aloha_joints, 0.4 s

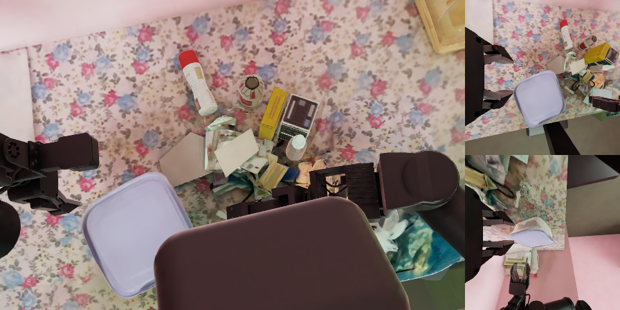R joints 11 -36 23 -111 72 -50 21, 234 -18 140, 13 85 -51, 8 50 86, 32. L joints -3 52 -23 -123 -27 34 -85, 337 248 178, -3 -27 -96, -100 9 0, 59. Camera 99 26 1088, 24 -5 -97, -21 -98 0
[-0.057, 0.916, -0.407, -2.147, -0.468, 0.593, -1.486, 0.56, 0.196, -0.621, 0.395, -1.934, 1.250, -0.877, 0.359, 0.30]

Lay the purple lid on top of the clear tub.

done
